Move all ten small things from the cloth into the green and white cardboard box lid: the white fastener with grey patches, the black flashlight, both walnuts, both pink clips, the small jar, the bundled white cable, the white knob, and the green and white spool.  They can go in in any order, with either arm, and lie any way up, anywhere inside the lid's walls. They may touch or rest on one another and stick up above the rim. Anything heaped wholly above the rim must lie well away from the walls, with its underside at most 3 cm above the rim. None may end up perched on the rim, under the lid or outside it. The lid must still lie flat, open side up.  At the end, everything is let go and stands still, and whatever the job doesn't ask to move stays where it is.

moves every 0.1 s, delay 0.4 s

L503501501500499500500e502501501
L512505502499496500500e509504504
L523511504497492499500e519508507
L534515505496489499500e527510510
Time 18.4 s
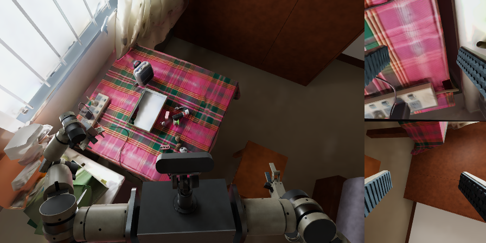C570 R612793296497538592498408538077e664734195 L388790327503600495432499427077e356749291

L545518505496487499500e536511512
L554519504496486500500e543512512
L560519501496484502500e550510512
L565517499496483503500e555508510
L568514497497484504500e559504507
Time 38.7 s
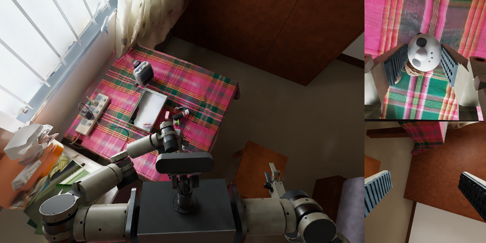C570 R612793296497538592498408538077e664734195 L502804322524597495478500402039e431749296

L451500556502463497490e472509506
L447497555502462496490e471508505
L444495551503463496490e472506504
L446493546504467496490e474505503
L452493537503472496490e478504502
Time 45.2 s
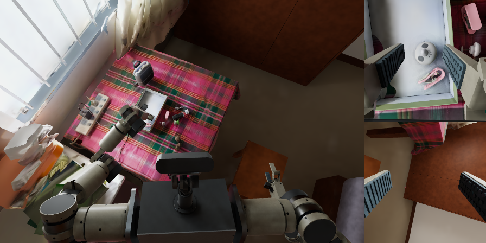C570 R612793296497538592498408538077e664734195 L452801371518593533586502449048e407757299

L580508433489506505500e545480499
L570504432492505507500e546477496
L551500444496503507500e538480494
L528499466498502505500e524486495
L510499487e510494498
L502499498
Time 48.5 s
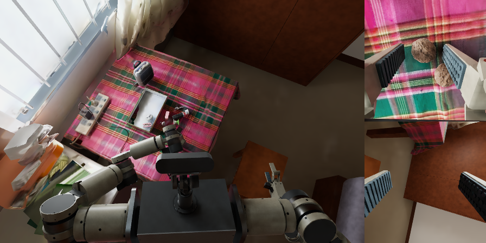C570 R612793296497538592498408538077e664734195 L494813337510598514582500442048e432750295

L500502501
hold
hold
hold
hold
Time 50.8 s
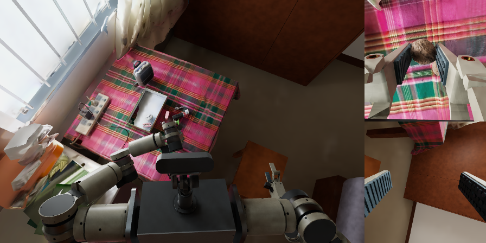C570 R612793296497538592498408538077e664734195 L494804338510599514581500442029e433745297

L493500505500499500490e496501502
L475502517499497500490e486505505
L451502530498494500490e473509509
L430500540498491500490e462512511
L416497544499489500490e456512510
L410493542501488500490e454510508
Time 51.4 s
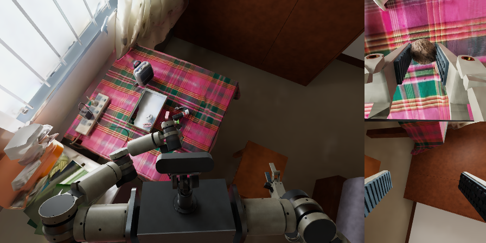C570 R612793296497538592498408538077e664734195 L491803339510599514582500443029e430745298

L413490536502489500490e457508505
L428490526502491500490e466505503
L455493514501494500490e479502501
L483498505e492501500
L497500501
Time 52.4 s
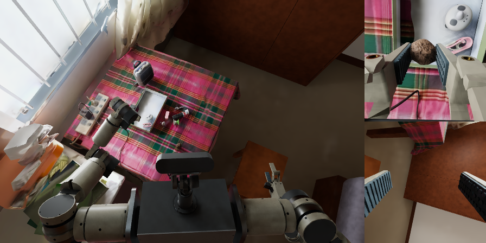C570 R612793296497538592498408538077e664734195 L434799364506599516594500465029e402752302

L500511500
L500511500
L500509500e505507495
L500508499e506507495
L501506499
L500506500
L500506500
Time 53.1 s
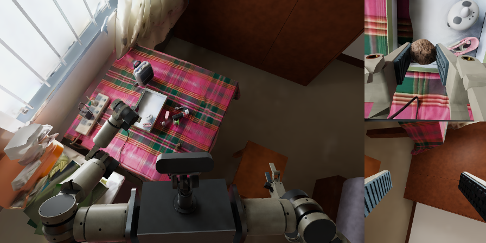C570 R612793296497538592498408538077e664734195 L433804364506598516594500465029e401754301

L500506500
L500505500
L500504499
L500504500
L500504500
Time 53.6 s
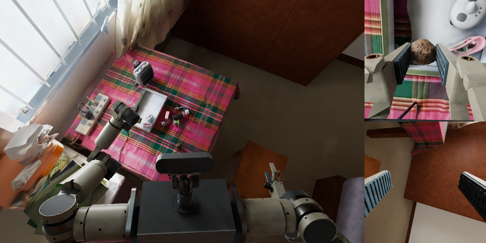C570 R612793296497538592498408538077e664734195 L434807364506598516594500465029e403756300

L500504500e505504497
L500503500e506504497
L501503499
L500503500
L500502500
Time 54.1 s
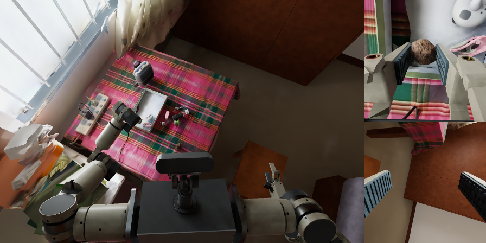C570 R612793296497538592498408538077e664734195 L433810364506598516594500465029e403757299

L500502500
L500502500
L500502500
L500503500
L500503500
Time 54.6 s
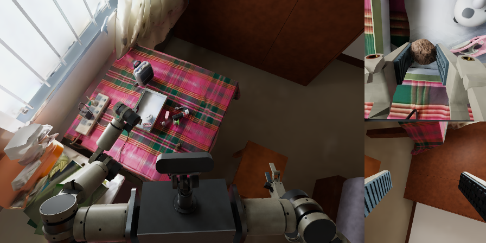C570 R612793296497538592498408538077e664734195 L434811364506599516594500465029e404758298

L500502500
L500502500
L500502500
hold
hold
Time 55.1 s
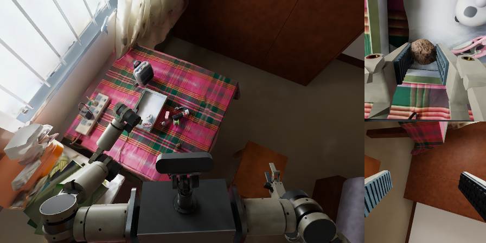C570 R612793296497538592498408538077e664734195 L434812364506599516594500465029e404758298

hold
hold
L500500500500500500516
L500500500500500500516
L500500500500500500514
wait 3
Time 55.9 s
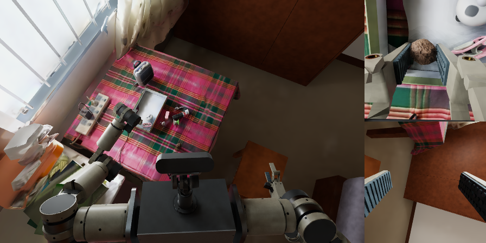C570 R612793296497538592498408538077e664734195 L434813364506599516594500465035e404759298

hold
L500494500
L500488500
L500486500
L500486500
L500488500
L500488501
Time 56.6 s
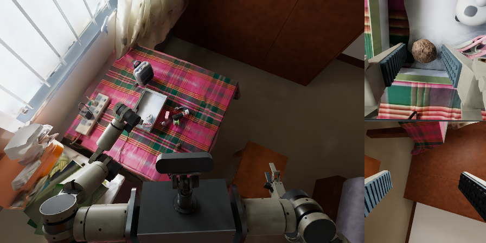C570 R612793296497538592498408538077e664734195 L433811364506599516594500465044e404758298

L501487501
L501486500
L500486500
L500488501
L501494501
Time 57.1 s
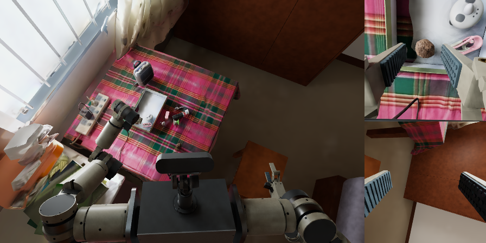C570 R612793296497538592498408538077e664734195 L433804364506599516594500465044e405755300

hold
hold
hold
L508501497500501500500e503501499
L528504488500505501500e511502497
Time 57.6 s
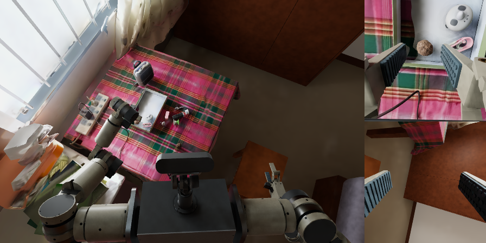C570 R612793296497538592498408538077e664734195 L433799364506599516594500465044e406753301

L553508476499510501500e520503495
L571510464499514500500e528503493
L580510453500516500500e533503490
L582508445500517500500e535501489
L576505442500517500500e534498488
L564502446500515499500e530497488
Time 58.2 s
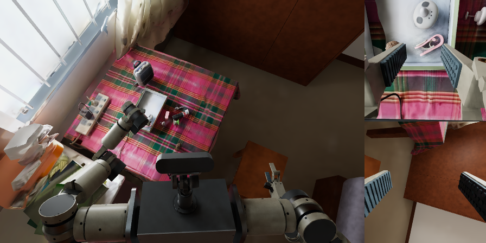C570 R612793296497538592498408538077e664734195 L450802357507599515589500455044e412753300

L547500456500511499500e523498490
L527499473501506500500e514499493
L510499489e505500497
L502500498
hold
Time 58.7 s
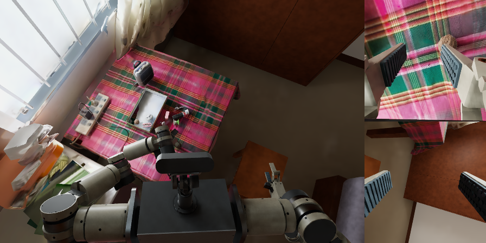C570 R612793296497538592498408538077e664734195 L490804330512599512573500432044e428753295

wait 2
L500504501
L501507502
L501507502
L501507501e506508490
L501507501e507510488
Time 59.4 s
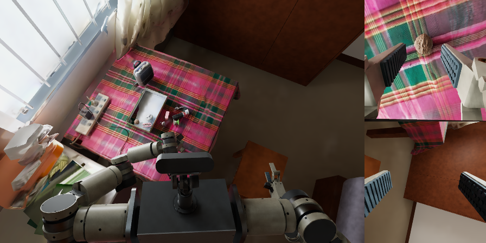C570 R612793296497538592498408538077e664734195 L494805326512598512571500429044e432753293

L502507499
L501505500
L500505500
L500505500
L500504500
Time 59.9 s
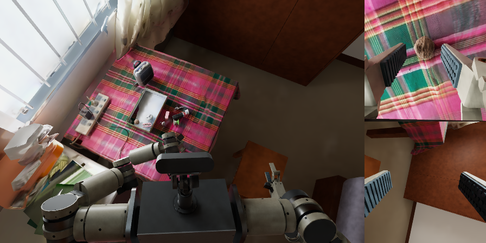C570 R612793296497538592498408538077e664734195 L495808327512598513571500429044e433755291

L500504501
L500504501
L500503500
L501503500
L501503500
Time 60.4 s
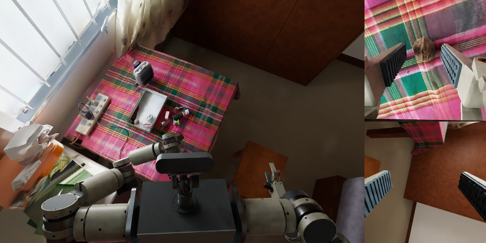C570 R612793296497538592498408538077e664734195 L495811327512598512571500429044e433756290

L500502500
L500502500
L500503500
L500503500
L500502501
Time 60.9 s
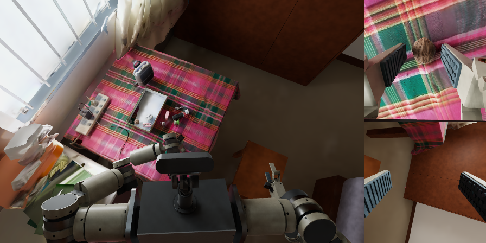C570 R612793296497538592498408538077e664734195 L495812327512598512571500429044e433756290

L500502501
L500502500
L500503500
L500503500
L500501500
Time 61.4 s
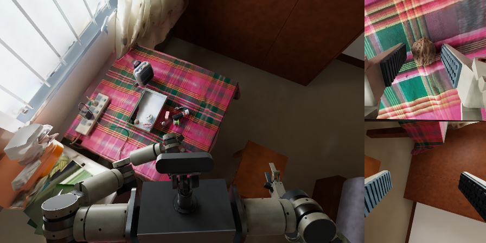C570 R612793296497538592498408538077e664734195 L496813327512598512571500429044e433757290

hold
hold
hold
L500500500500500500460
L500500500500500500460
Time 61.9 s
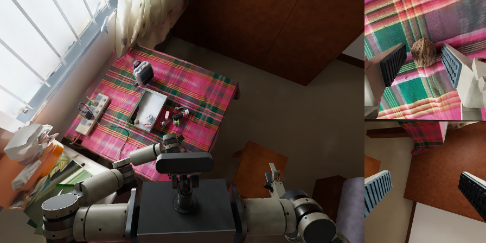C570 R612793296497538592498408538077e664734195 L496814327512598512571500429044e432757290

L500500500500500500468
L500500500500500500473
L500500500500500500473
L500500500500500500473
L500494500
L500488500
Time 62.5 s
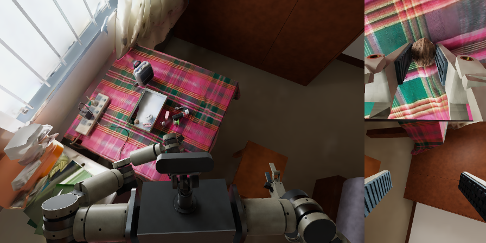C570 R612793296497538592498408538077e664734195 L496814327512598512571500429028e433757290

L501486500
L501486500
L500486501
L500486501
L500486500
L500491500
L500491501
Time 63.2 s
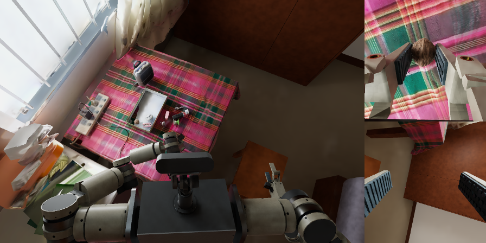C570 R612793296497538592498408538077e664734195 L496808327512599512570500429028e433754291

L500488500
L500486500
L500486501
L501486501
L500486500
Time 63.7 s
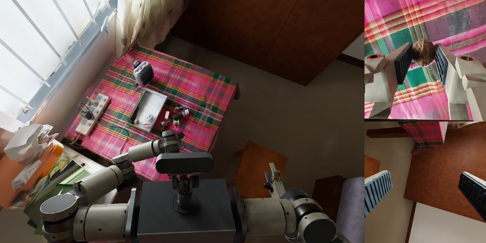C570 R612793296497538592498408538077e664734195 L496802327512599512570500429028e433750294

L500486500
L500491501
L500497501
hold
hold
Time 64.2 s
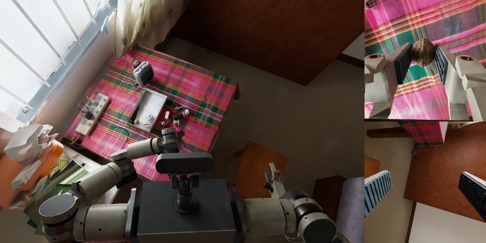C570 R612793296497538592498408538077e664734195 L496794327512599512570500429028e433745297

hold
L495502507499499499490e495503502
L481508526499497497490e483508505
L461514548500494496490e469514509
L441518565501491496490e458517509
L423518574503489496490e452517508
L409515573506488497490e449516505
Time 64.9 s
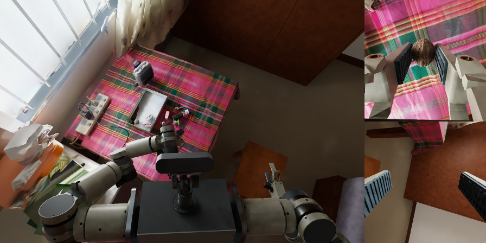C570 R612793296497538592498408538077e664734195 L494794330513598512571499430028e430745298

L407510563507488499490e453512502
L419505548506490500490e463507500
L448502528504494501490e477503500
L481501508e492501500
L496500501
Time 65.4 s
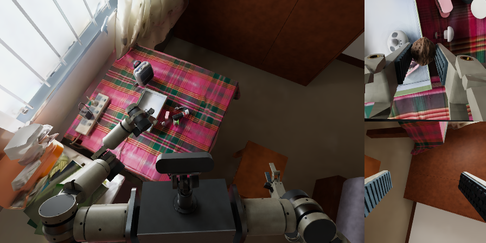C570 R612793296497538592498408538077e664734195 L454802365517596522582498443028e408752301

hold
hold
hold
L500504500
L500508500
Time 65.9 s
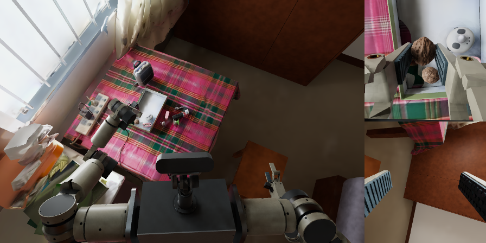C570 R612793296497538592498408538077e664734195 L436803374514595527586502450028e399754301

L500508500
L500507500
L500507500
L500507500e508506495
L500506500e509506495
L501505499
L500504499
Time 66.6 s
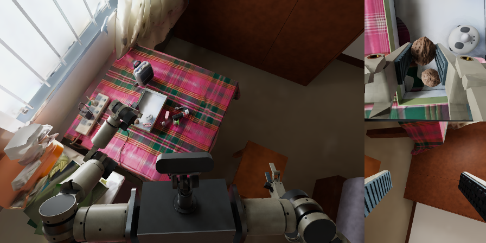C570 R612793296497538592498408538077e664734195 L436806374514595527586501450028e399756300

L500504500
L500504500
L500503500
L500503500
L500503500
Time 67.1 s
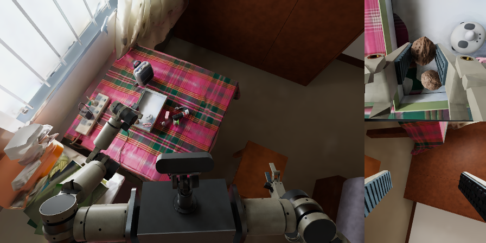C570 R612793296497538592498408538077e664734195 L436809374514595527586501450028e401758299

L500502500
L500502500e506502497
L500503500e506503497
L501503499
L500502499
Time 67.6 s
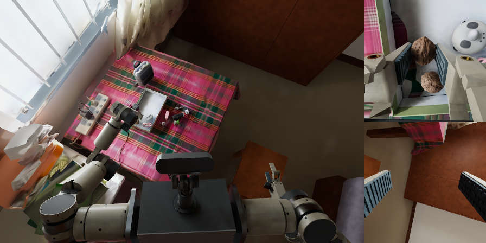C570 R612793296497538592498408538077e664734195 L436810374514595527586501450028e401758298

L500502500
L500502500
L500502500
L500503500
L500502500
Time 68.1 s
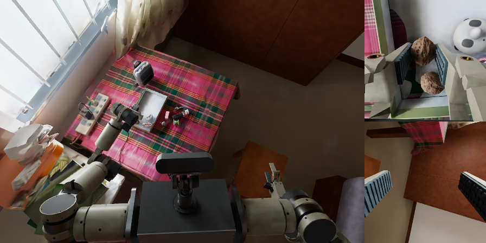C570 R612793296497538592498408538077e664734195 L436812374514595527586501450028e403759297

hold
hold
hold
hold
L500500500500500500518
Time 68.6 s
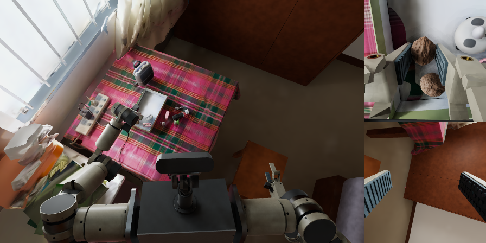C570 R612793296497538592498408538077e664734195 L436813374514595527586501450028e402759297

L500500500500500500518
L500500500500500500516
hold
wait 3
L500494500
L500488500
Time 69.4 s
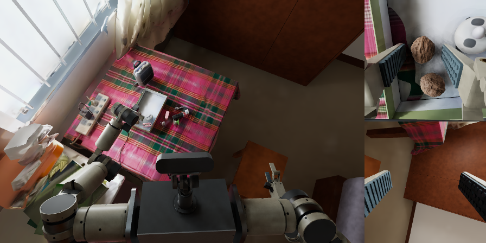C570 R612793296497538592498408538077e664734195 L436813374514595527586501450045e403759297

L500486500
L501486500
L501486501
L500485501
L500485500
L500489500
L500495500
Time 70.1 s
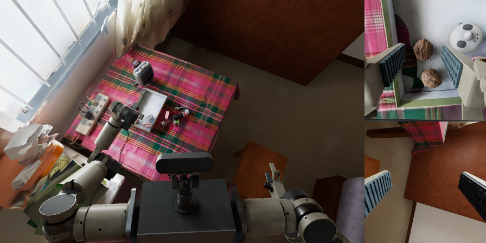C570 R612793296497538592498408538077e664734195 L436807374514595527586502450045e403757299

L501499500
hold
hold
hold
L511501497499500499500e505498501
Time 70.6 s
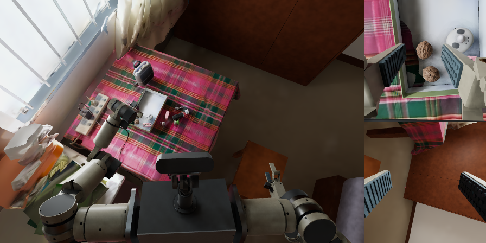C570 R612793296497538592498408538077e664734195 L436802374514595527586502450045e404755300

L539503487497499499500e517494502
L565504475495499501500e531489502
L574503469496499502500e538485501
L564500470498498502500e534486499
L540499479e523490498
L515499492e510495499
L503500499
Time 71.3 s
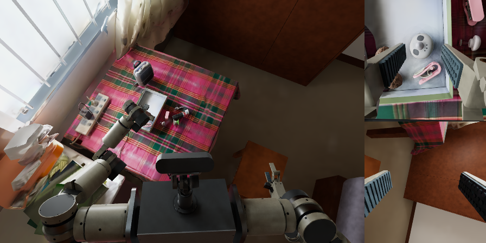C570 R612793296497538592498408538077e664734195 L456803367514596523587499451045e411752301

hold
hold
hold
L500504501500503501500
L501509501500506501500
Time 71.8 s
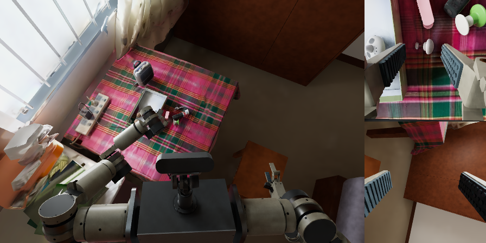C570 R612793296497538592498408538077e664734195 L470803361512597522588500453045e420749300

L501509501499506500500
L500508501499504500500
L500507502
L501507501
L501506501
L501506501
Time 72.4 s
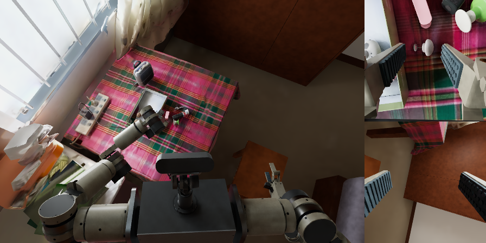C570 R612793296497538592498408538077e664734195 L471806361513597520584500446045e420749301

L500505501
L500504500
L501504500
L501504501
L500504501
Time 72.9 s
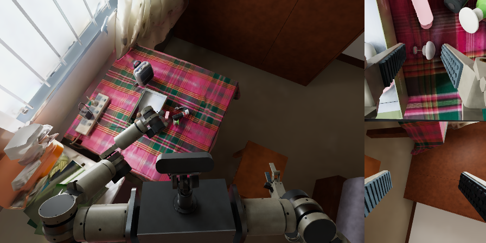C570 R612793296497538592498408538077e664734195 L471809362513597520584500446045e420749300

L500503500
L500503500
L500503501
L500503500
L501502500
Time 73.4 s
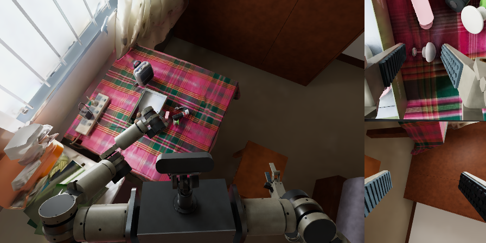C570 R612793296497538592498408538077e664734195 L472811363513597520584500446045e420749300

L501502500
L500502501
L500503501
L500502500
L500502500
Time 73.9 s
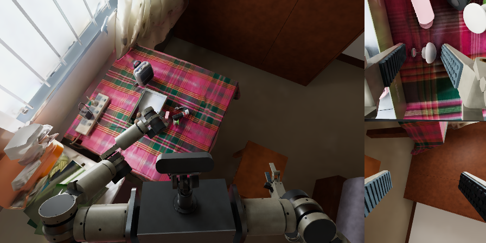C570 R612793296497538592498408538077e664734195 L472813363513597520584500446045e420749300

L501503500
L500503500
L500501500e496499502
hold
hold
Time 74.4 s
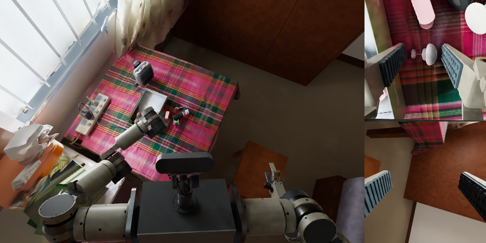C570 R612793296497538592498408538077e664734195 L472814363513597520584500446045e420749300

hold
hold
hold
hold
L500500500500500500460
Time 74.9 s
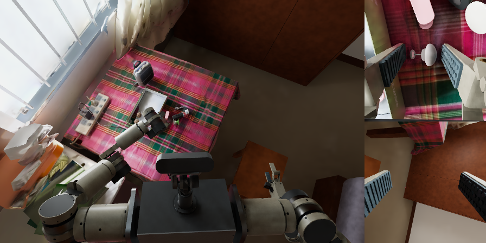C570 R612793296497538592498408538077e664734195 L472814363513597520584500445045e420749301

L500500500500500500460
L500500500500500500466
L500500500500500500470
L500500500500500500470
L500500500500500500470
L500494500
L500488500
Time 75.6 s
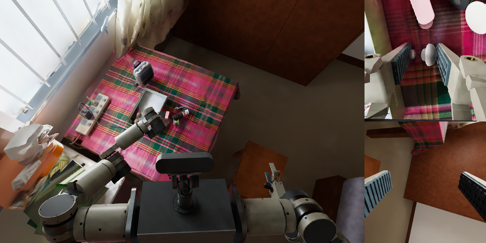C570 R612793296497538592498408538077e664734195 L472814363513597520584500445032e420749301

L500486501
L500486501
L501486500
L501486500
L500486500
L500486500
L501486500
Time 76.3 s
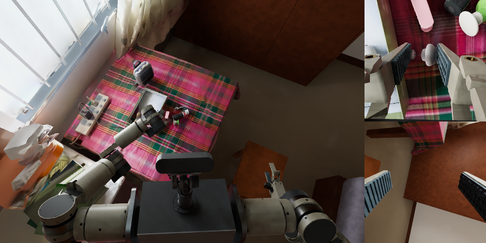C570 R612793296497538592498408538077e664734195 L472808363513597520584500446032e420746302

L501485501
L501491501
L501498499
Le496501502
hold
